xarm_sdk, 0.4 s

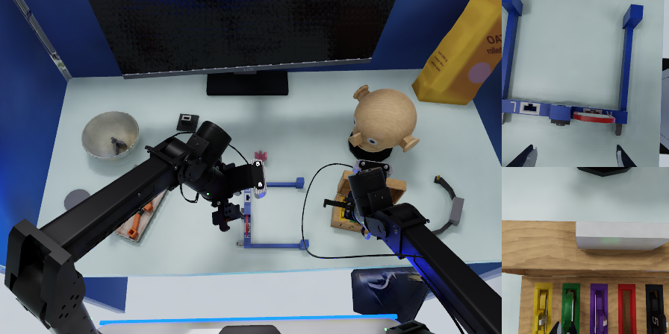R 303 -257 88, 50 -11 -86, -23 -97 -1, 7. L 295 15 124, -3 -47 -88, -99 -8 7, 55. Camera -4 -5 864, 46 -1 -89, -2 -100 0
right.set_servo_cartesian([302.5, -257.4, 87.5, -179.5, -30.5, -13.5])
right.set_gripper_position(68)
left.set_servo_cartesian([294.6, 14.8, 124.2, 175.2, -27.4, -83.0])
left.set_gripper_position(529)

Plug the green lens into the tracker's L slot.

right.set_servo_cartesian([309.1, -204.5, 147.0, -154.3, -32.6, -26.2])
right.set_gripper_position(0)
left.set_servo_cartesian([345.8, 17.6, 233.9, 139.3, -51.2, -41.0])
left.set_gripper_position(520)
